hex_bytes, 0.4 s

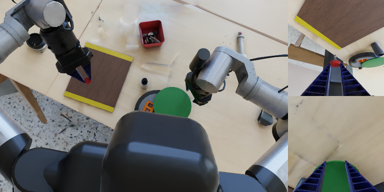R 184 918 206, 0 100 0, 46 0 -89, 46. L -208 841 249, 24 88 -41, 87 0 50, 23. Camera 983, 0 98 22, 100 0 0

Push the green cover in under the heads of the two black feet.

7687DE8448008008008E2800800800800800800FFF
